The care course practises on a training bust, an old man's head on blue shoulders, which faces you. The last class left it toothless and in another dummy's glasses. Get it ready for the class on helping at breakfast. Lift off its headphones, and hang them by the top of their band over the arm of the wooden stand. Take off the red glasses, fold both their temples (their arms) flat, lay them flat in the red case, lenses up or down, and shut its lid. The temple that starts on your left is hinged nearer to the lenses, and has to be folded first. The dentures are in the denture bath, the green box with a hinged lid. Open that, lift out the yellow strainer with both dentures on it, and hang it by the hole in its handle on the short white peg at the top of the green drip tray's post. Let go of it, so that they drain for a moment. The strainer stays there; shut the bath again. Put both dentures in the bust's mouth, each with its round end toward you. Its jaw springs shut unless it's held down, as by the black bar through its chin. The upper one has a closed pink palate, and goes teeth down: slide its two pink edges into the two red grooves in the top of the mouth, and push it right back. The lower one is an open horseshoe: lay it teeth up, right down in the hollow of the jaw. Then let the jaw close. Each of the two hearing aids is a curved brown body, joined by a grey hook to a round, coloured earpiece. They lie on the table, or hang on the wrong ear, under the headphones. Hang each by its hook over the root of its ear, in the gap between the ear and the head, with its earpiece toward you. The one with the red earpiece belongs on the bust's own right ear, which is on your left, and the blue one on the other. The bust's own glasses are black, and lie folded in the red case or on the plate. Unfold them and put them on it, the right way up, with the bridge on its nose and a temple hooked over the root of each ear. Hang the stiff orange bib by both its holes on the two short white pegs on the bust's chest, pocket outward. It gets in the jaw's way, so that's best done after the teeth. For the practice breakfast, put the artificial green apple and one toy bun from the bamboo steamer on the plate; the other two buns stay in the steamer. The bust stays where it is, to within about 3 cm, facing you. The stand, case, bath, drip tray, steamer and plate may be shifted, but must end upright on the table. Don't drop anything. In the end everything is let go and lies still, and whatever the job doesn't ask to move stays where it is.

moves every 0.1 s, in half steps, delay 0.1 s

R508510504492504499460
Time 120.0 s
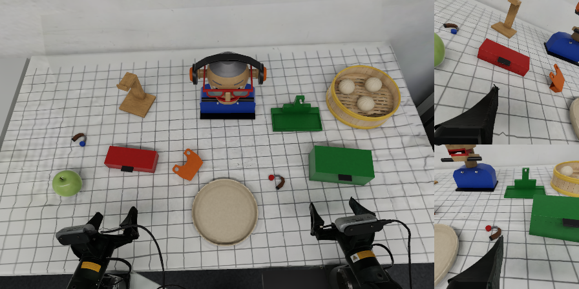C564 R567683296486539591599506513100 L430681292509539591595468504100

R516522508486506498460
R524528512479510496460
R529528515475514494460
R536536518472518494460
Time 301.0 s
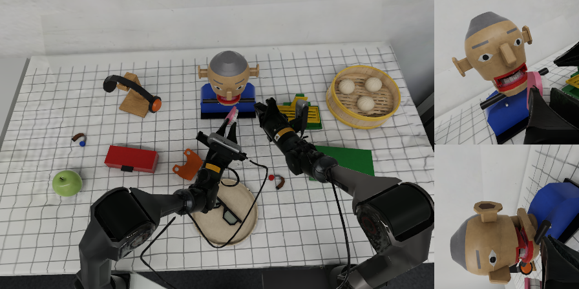C564 R524676367462532587513595471000 L505674352534499594585543470016

R477484515509496505500 L496508498511506524490
R482484509508496504500 L497508500514508532490
R485486507507496502500 L496508501519508541490
R486486505507496502500 L496508501521510544490
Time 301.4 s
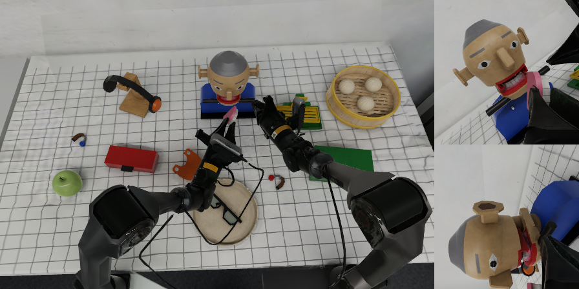C564 R522676369461530587512595472000 L504674353537498593577556471016

R486484505507496502500 L497510500521510544490
R486486505507498502500 L496510498520510543490
R488488504507498502500 L496510498520510543490
R492492503 L496510498520510543490
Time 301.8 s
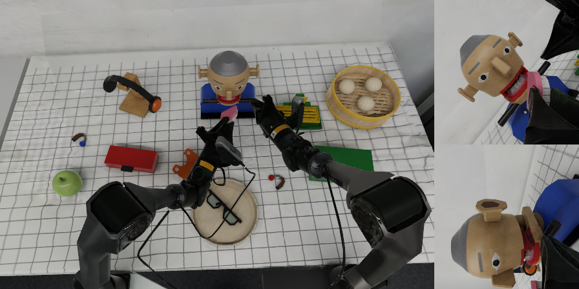C564 R521675369460528587511596474000 L503675354543496590559577475016

R498496501 L497508500520510543490
L497508500520510543490
L497510500520510543490
L496512498518508544490
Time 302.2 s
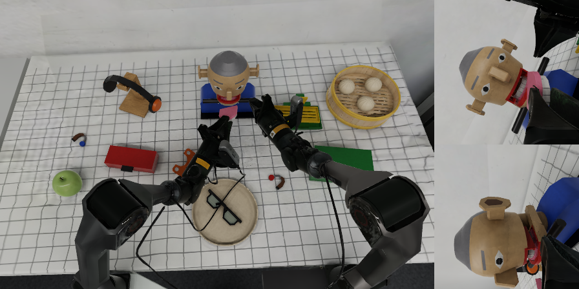C564 R521674370459527587511596476000 L503675355549495587539591483016

L496512498518508544490
L496512498518510544490
L494510499518510544490
L494508499517510542490
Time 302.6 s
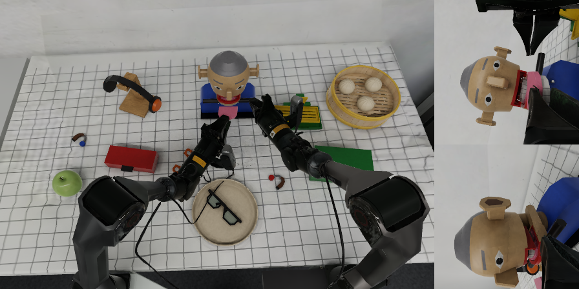C564 R521674370459527587511596476000 L502677355554497584515599494016

L498506497510506530490
L499506496504504515490
L499504496499502506490
L498502494
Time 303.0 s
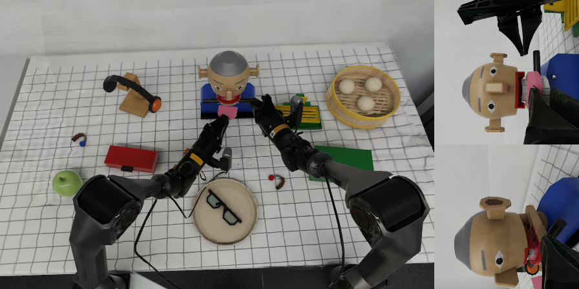C564 R521674370459527587511596476000 L501677356557499582500600500016

L498502494
L499502496
L499502496
L498502497
L499502498
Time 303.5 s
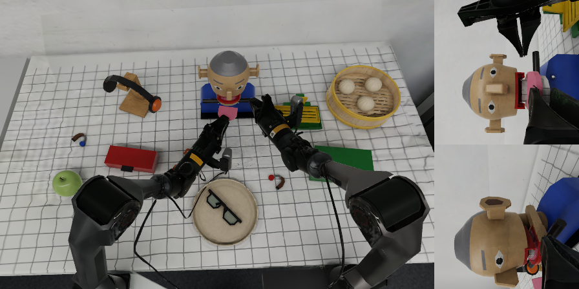C564 R521674370459527587511596476000 L501677355557500582500600500016

hold
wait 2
R492506519
R484514538497500500500
R480522546
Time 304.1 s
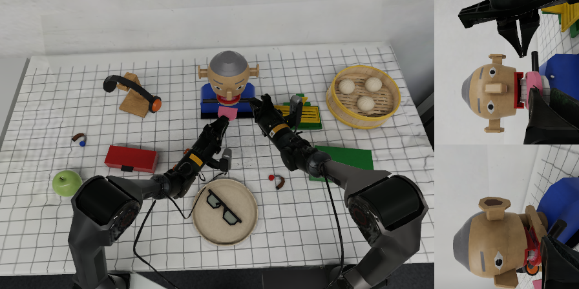C564 R521675370459527587511596476000 L501677355557501582499600500016

R482528542
R489540526
R493546513
R496532505
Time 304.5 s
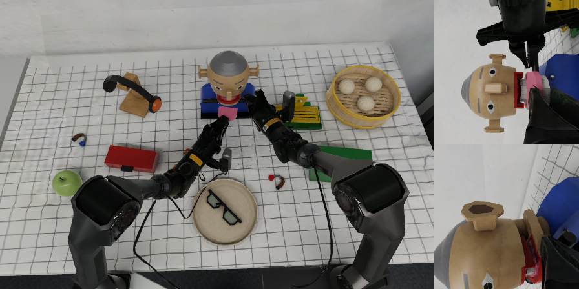C564 R517679377459527587512596476000 L501677355557501582500600499016

R499532506 L503498508
R499540506 L505496514
R499542506494502499500 L505494516
R501540504493502498500 L506494518
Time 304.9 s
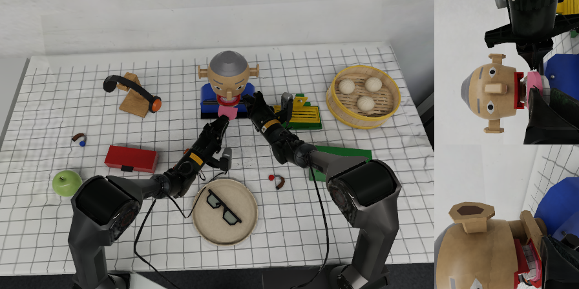C564 R517682378459525588511597478000 L501677356557501582500600499016

R501534502493502498500 L506496518
R503528500492502499500 L507498520
R504524499492502499500 L507502520
R504522499492502499500 L507502520
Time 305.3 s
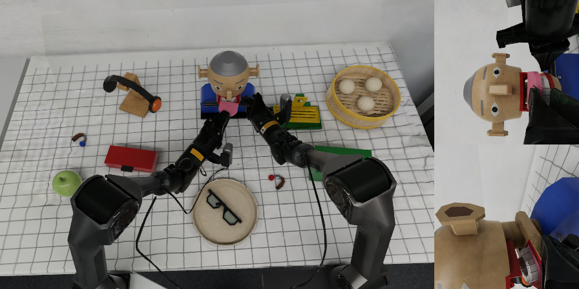C564 R516684379459525588511597478000 L502675358557500582500600500016

R504522499493502500500 L505504514
R504522499493502500500 L505506509
R502520499494502499500 L504506505
R502516499 L504506505
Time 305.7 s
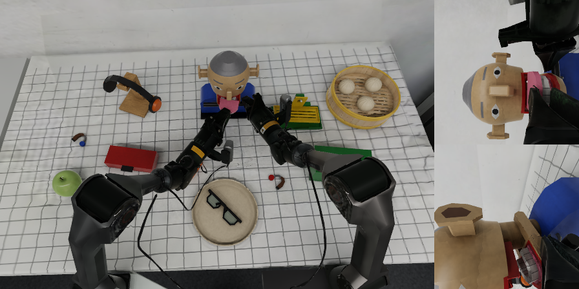C564 R516685379459525588511597477000 L503675360557500582500600500016

R502512499 L504506505
R503510498 L504506505
R502506499 L502506503
R500506497
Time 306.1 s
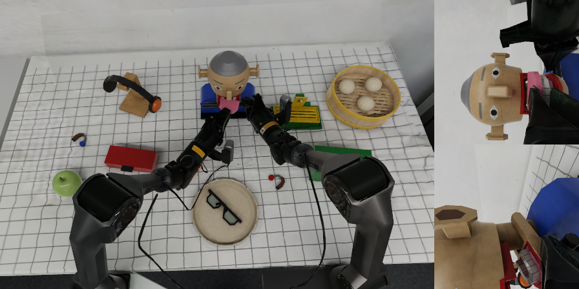C564 R517686379460526588511597476000 L503676360557501582500600499016

R500504497
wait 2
L500498503500498500490
L500498507
L500496507
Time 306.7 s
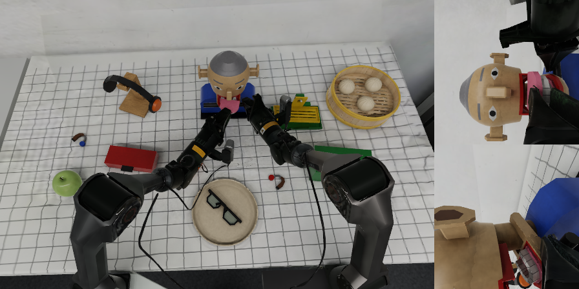C564 R517686379460527587511596476000 L503676361557501582500600499016

L500496507
L499496506
L498494504
L498496504
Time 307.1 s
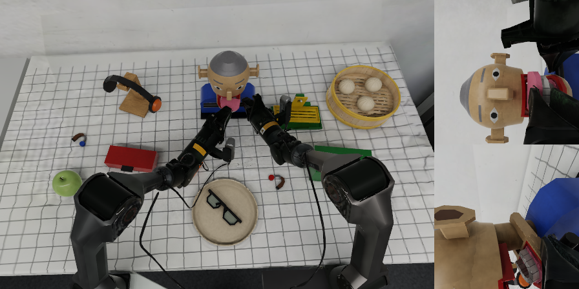C564 R517686379460527587512596476000 L503675362557501582500600499016

L498496501
L498496501
L498496501
L498496501
L498496501
L498496501
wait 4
L500496500
L498494501
L498494501
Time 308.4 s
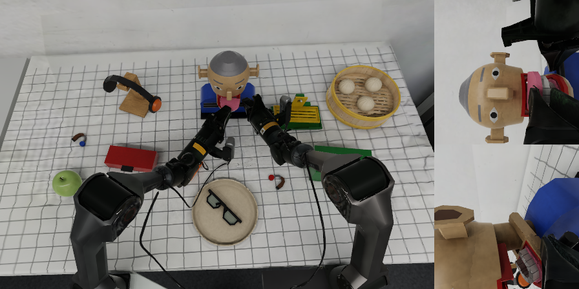C564 R517686378460527587512596475000 L503675362557501582499600499016

L498494501
L498496501
L500496503
L499496506
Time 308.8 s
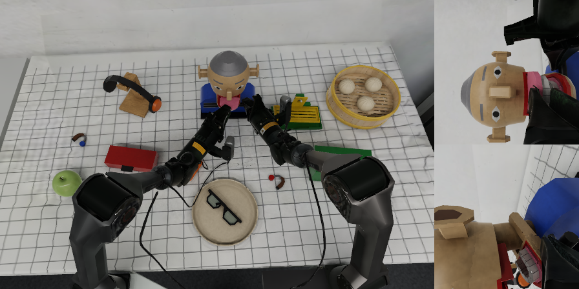C564 R517686378460527587512596475000 L503675363556501583499600499016

L499496506
L496496505499498498490
L495498504
L494498502500498497490
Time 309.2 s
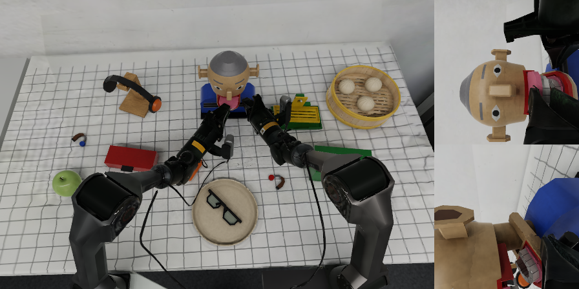C564 R517686378460527587512596475000 L502675363556502583499600499016

L491498502500496497490
L494498502500492497490
L497498502502488499490
L498498504502484499490
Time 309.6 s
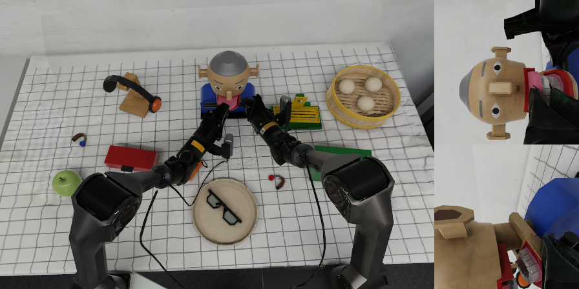C564 R517686378460527587512596475000 L502675364555502584499600498016

L499498506502480499490
L500498507502482499490
L499498508502482499490
L502498509502486499490
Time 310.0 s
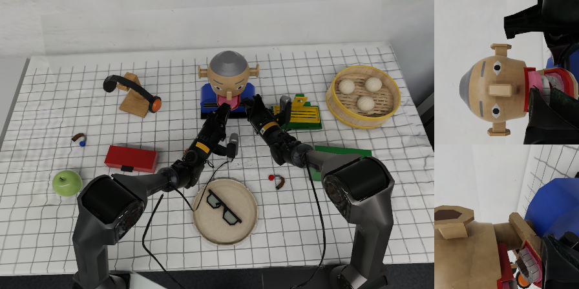C564 R517686378460527587512596475000 L503675364547502588499600498016

L503498510502488499490
L502498509502492499490
L499498506502494499490
L498498504
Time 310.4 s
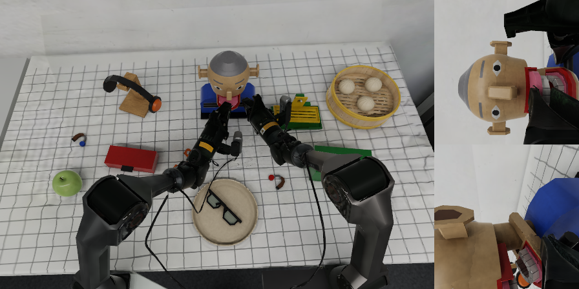C564 R517686378460527587512596475000 L503675365543502590499600498016

hold
hold
hold
hold
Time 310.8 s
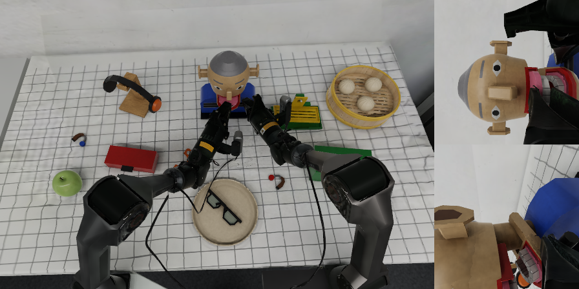C564 R517686378460527587512596475000 L503675365542502591499600498016

hold
hold
hold
hold
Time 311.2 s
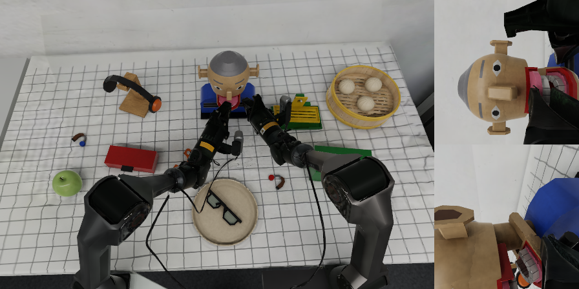C564 R517686378460527587512596475000 L503675365542502591499600498016

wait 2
L499500506
L500500510
L501500514
L501500517
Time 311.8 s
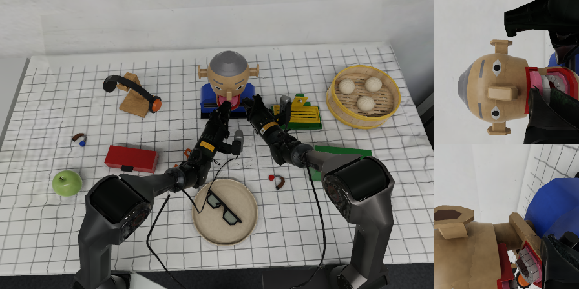C564 R517686378460527587512596475000 L503675366541501591500600499016

L501502517
L499502518
L498502514
L499502508
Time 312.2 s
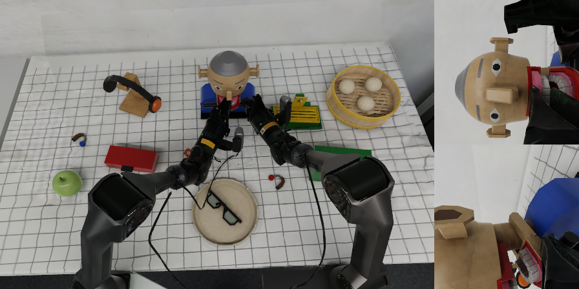C564 R517686378460527587512596475000 L503675369541500591500600500016

L499502506
L498502504
L498502504
L500502503
hold
